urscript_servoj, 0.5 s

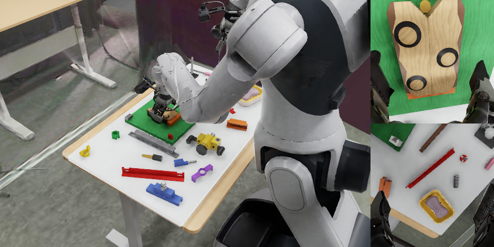R joints -72 -37 77 -127 -34 4 86, 369 -237 263, 35 24 -91, 57 -82 0, 109. L joints 51 -96 -50 -56 60 30 -62, 458 -8 38, 23 -15 -96, -5 -99 14, 100. Camera -219 846 883, 43 -64 -64, -83 -56 0
servoj([-1.2612, -0.6488, 1.3519, -2.2179, -0.5952, 0.0725, 1.5058]) # right
rq_move(24) # right
servoj([0.8949, -1.6751, -0.8737, -0.9738, 1.0400, 0.5242, -1.0760]) # left
rq_move(43) # left

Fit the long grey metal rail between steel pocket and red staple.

rq_move(25) # right
servoj([0.8457, -1.5623, -0.8700, -1.1115, 1.0399, 0.5545, -1.3571]) # left
rq_move(140) # left
